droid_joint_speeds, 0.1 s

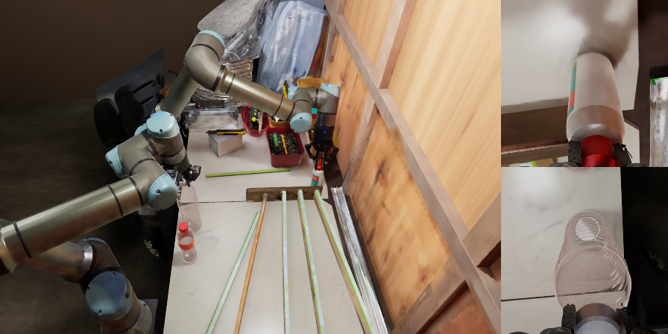R joints 126 -117 122 -106 -79 -46, 174 20 269, 3 26 -97, -99 11 0, 29. L joints 80 -57 80 -114 -119 91, 681 215 125, -8 -47 -88, 98 -17 0, 23. Camera 354 -769 1115, 4 71 -71, 100 -4 1

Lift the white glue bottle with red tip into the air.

[0.00, 0.00, 0.00, 0.00, 0.00, 0.00, 0.93, 0.00, -0.05, -0.02, 0.05, 0.01, 0.00, 1.00]
